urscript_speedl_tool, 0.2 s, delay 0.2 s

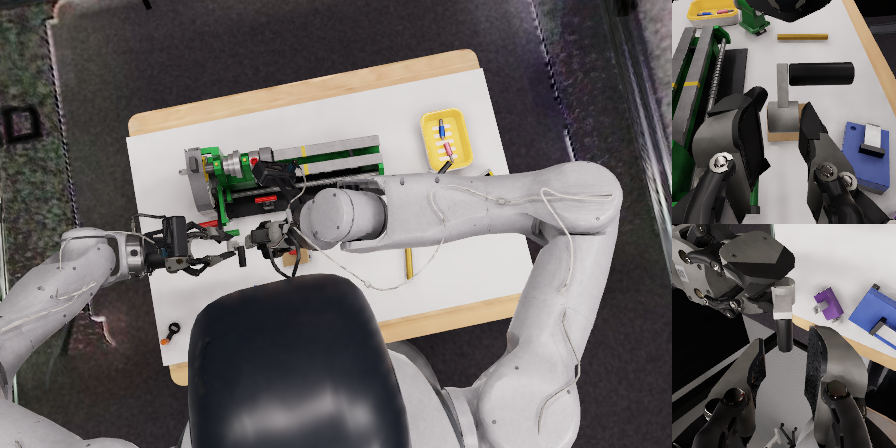R -137 1117 133, -67 74 -7, 74 67 9, 26. L -191 1166 132, 97 21 12, 12 4 -99, 19. Camera 1361, 0 99 15, 100 0 0

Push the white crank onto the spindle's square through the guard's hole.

speedl(in_tool([0.005, -0.001, 0.027, -0.04, 0.02, -0.02]), a=5) # right
rq_move(201) # right
speedl(in_tool([0.002, -0.002, 0.000, 0.00, 0.00, 0.00]), a=5) # left
rq_move(255) # left
